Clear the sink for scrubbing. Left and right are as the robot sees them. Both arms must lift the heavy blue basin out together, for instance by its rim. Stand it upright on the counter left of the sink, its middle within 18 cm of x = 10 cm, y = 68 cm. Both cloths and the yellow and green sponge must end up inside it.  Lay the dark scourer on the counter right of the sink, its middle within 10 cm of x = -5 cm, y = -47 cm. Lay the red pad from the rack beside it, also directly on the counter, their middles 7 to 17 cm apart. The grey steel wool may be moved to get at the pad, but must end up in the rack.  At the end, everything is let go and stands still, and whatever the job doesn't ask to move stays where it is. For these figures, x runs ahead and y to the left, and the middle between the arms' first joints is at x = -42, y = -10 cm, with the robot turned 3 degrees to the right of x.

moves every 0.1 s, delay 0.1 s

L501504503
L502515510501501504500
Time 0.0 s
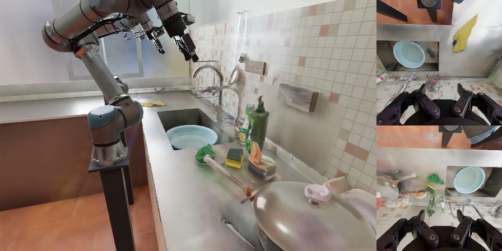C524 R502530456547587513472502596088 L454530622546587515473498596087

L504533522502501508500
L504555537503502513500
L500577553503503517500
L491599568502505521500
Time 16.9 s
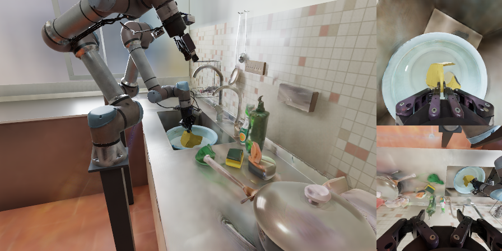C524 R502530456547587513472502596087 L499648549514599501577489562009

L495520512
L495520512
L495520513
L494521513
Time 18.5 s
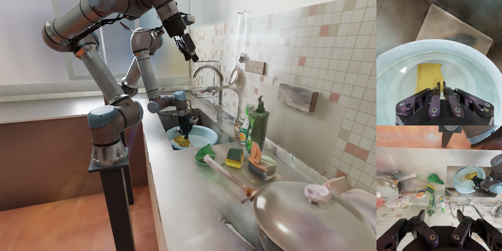C524 R502530456547587513472502596087 L494666560514599501577489562009

L498507504500500500540
L499504503500500500540
L499503502500500500540
L499502502500500500529
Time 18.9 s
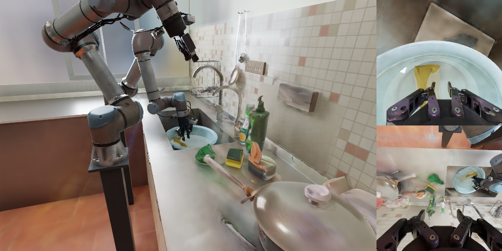C524 R502530456547587513472502596087 L494668561514599501577489562049

L499502501500500500518
L500501501500500500518
L500501500500500500506
hold
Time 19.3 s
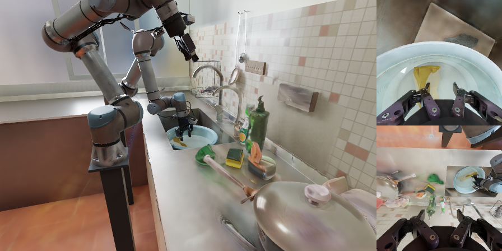C524 R502530456547587513472502596087 L494668561514599501577489562067

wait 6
L500493500
L500487500
L500481500
L500478500
L499476500
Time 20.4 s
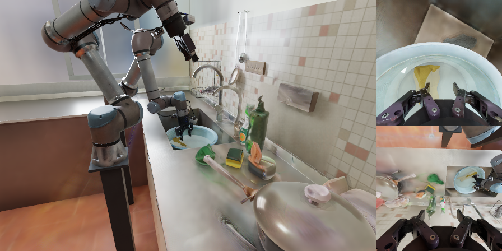C524 R502530456547587513472502596087 L494665561514599501577489562067

L499475500
L499477500
L499483500
L500489500
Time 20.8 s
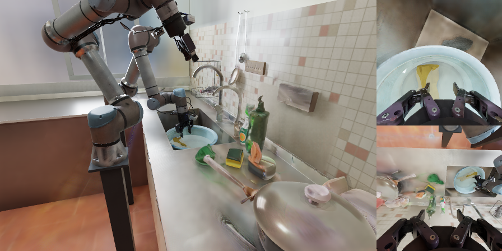C524 R502530456547587513472502596087 L494660561514599501577489562067

L500494500
L500497500
hold
hold
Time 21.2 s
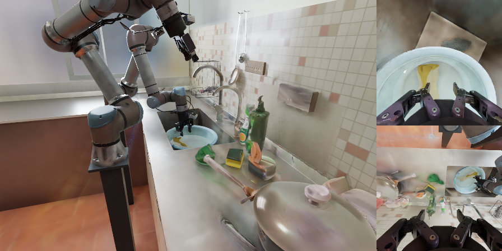C524 R502530456547587513472502596087 L494658561514599501577489562067

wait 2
L499497502499497499500
L498489507496490498500
L496478514491479496500
L493467522485467494500
L490457528480458492500
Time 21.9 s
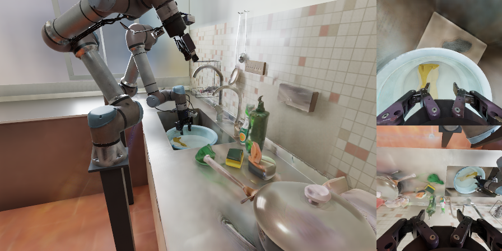C524 R502530456547587513472502596087 L493655563516599498570490571067

L487451532477452491500
L484450532476451492500
L484454530477456493500
L486464523482465495500
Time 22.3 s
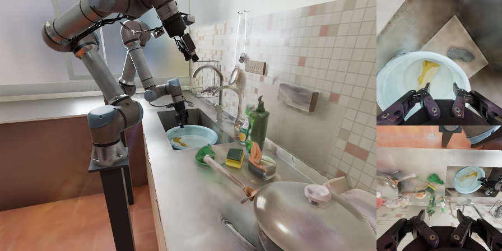C524 R502530456547587513472502596087 L490643570526596487537502593067

L490476516487477496500
L494486510493486498500
L496493506496493499500
L498497503498497500500
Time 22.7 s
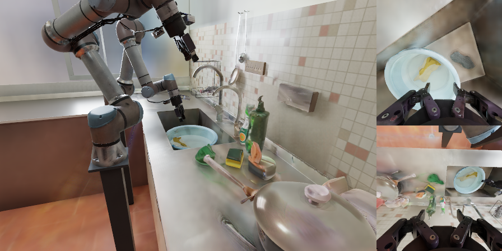C524 R502530456547587513472502596087 L488637574531593483520511597067

L499499502
hold
hold
hold
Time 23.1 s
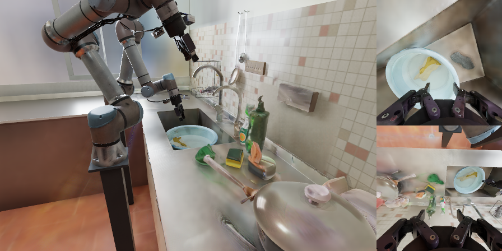C524 R502530456547587513472502596087 L488637574532593482518512598067

L501502502499497499500
L505506508496489498500
L509510517491478496500
L511515526486468495500
L512516532482462493500
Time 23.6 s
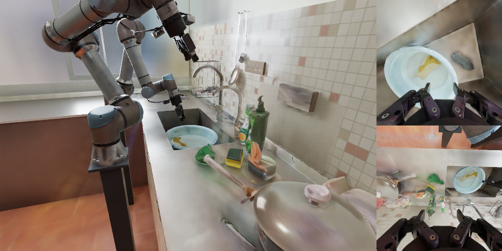C524 R502530456547587513472502596087 L490638577535592482508516598067

L510515534481462493500
L507512529484468494500
L504508520488478496500
L502505512493487498500
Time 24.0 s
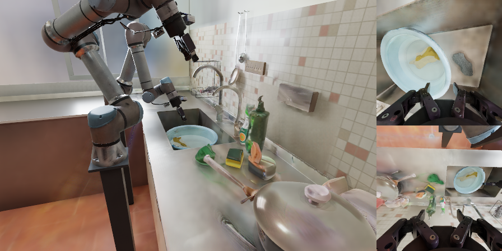C524 R502530456547587513472502596087 L492642584546587481480531593067

L501503506496493499500
L500502503498497500500
hold
hold
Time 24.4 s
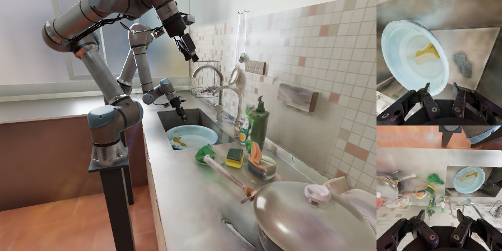C524 R502530456547587513472502596087 L492642586547586481475534591067

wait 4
R505504497499499500500
R518515490496494502500
R537534480492488504500
R557558470487480506500
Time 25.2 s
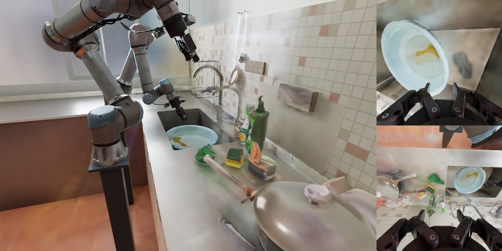C524 R505531455546588512469503595087 L492642586547586481475534590067

R575585464483473508500
R563574470486477507500
R569595471484472508500
R571615474482467510500
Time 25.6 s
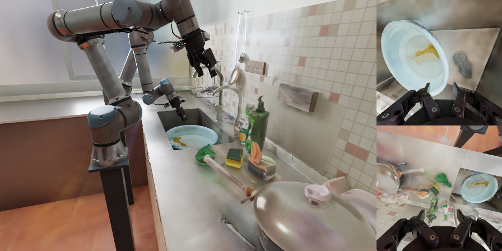C524 R521549447539592509451512586087 L492642586547586481475534591067

R556596481485473508500
R556616484483469509500
R551629489483466510500
R538605493486473508500
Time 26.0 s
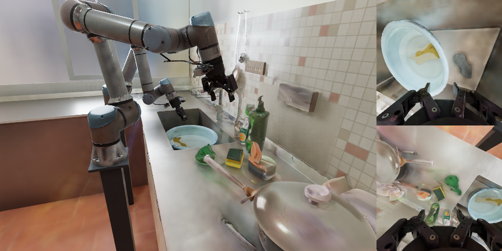C524 R535574442530595505430518569087 L492642586547586481475534591067

R533614497486471509500
R525612501487471509500
R518607503488473509500
R512588503490478508500
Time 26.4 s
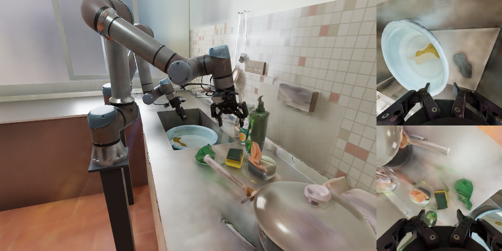C524 R544602441522598500414519548087 L492642586547586481475534591067

R506561503493485506500
R503537502496491503500
R501520501498495502500
R500510501499497501500
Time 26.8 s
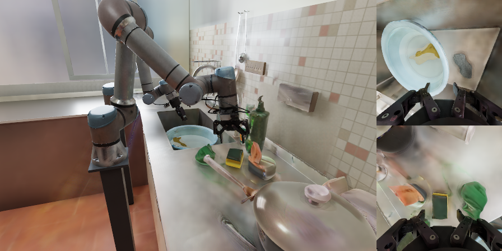C524 R545616441517598497408517536087 L492642586547586481475534590067

R500505501
R500503501
hold
hold
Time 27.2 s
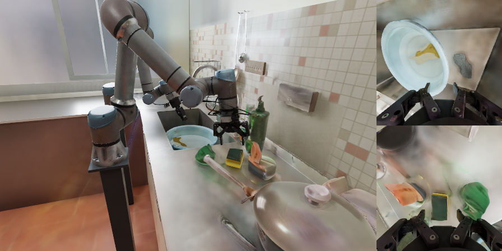C524 R545617441517599497408517534087 L492642586547586481475534590067

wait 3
R501505500
R502511500
R503517500
R504521500
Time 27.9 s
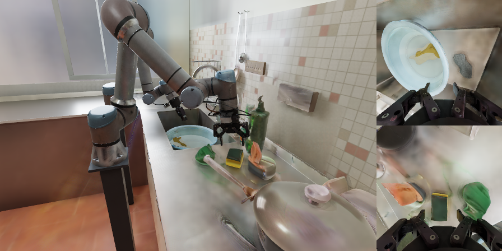C524 R546619441517599497408517534087 L492642586547586481475534590067

R504523500
R504519500
R504519500
R504520500
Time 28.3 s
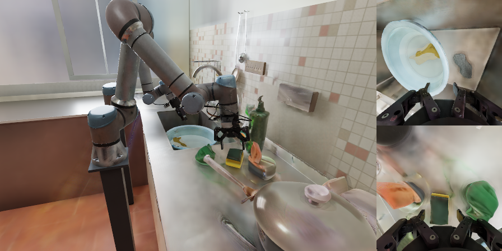C524 R546624441517599497408517534087 L492642586547586481475534590067

R504521500
R504522500
R504522501
R503519501
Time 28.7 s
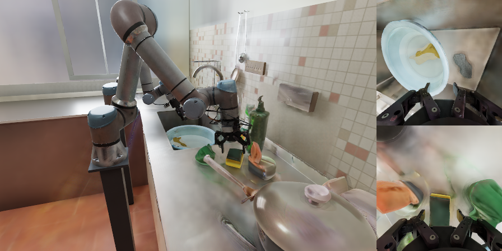C524 R547629441517599497408517534087 L492642586547586481475534590067

R502514501500500500460
R502509500500500500460
R501505500500500500460
R501503500
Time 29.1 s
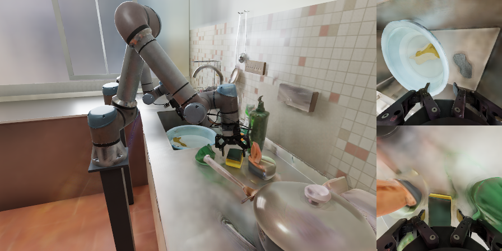C524 R548632442517599497408517534072 L492642586547586481475534590067

R500501500500500500460
R500501500500500500460
R500500500500501500460
R500500500500501500460
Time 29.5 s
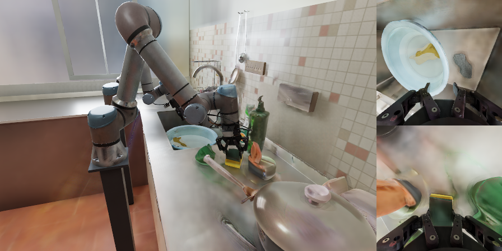C524 R548632442517599497408517534054 L492642586547586481475534590067

R500500500500501500460
hold
hold
hold
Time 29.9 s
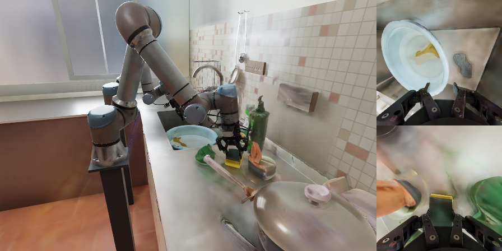C524 R548632442517599497408517535054 L492642586547586481475534590067

hold
R500494500
R500488500
R500482500
R501477499
R501474499
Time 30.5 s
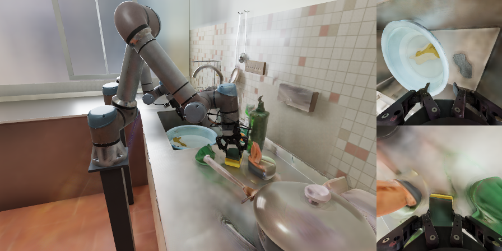C524 R548630442517599497408517535054 L492642586547586481475534590067

R501474500
R501475500
R501481500
R501487500
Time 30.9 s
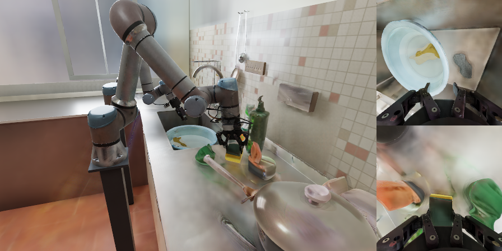C524 R548624442517599497408517535054 L492642586547586481475534590067

R501492500
R501495499
R501497499
hold
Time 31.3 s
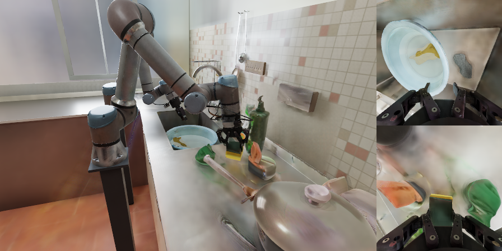C524 R548622442517599497408517535054 L492642586547586481475534590067

hold
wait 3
R496502511500495500490
R485503542499484502490
R465505583498467504490
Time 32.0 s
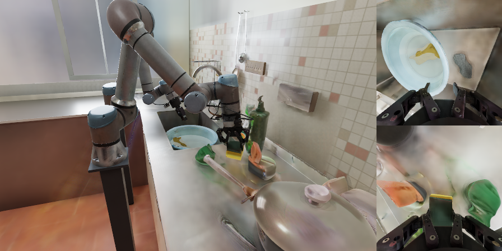C524 R548622442517599497407517533054 L492642586547586481475534590067

R441506625497450506490
R446505609497456505490
R424507625496446506490
R440505591497459505490
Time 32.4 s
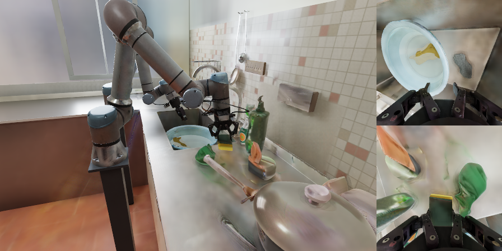C524 R537623469513599500401513498054 L492642586547586481475534590067

R420506602496450506490
R406507602496445506490
R421506581497455505490
R418506574497456505490
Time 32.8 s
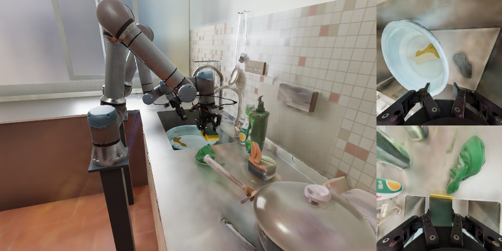C524 R519625493508600502410508457054 L492642586547586481475534590067

R433505555497465504490
R451504538498476503490
R468503523499484502490
R482502512499492501490
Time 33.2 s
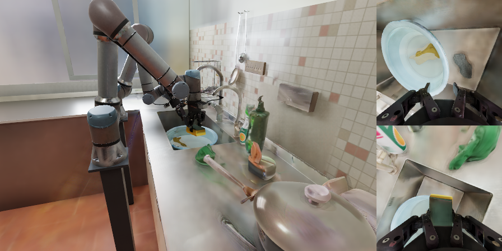C524 R505626506505600502424505435054 L492642586547586481475534590067

R490501506500496500490
R495501503
R497500501
hold
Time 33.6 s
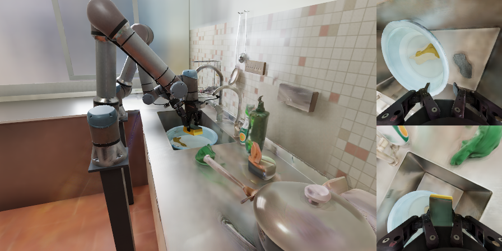C524 R502626507505600502426505433054 L492642586547586481475534590067

hold
hold
R500508506500498501490
R499530521499492501490
R494560540499484502490
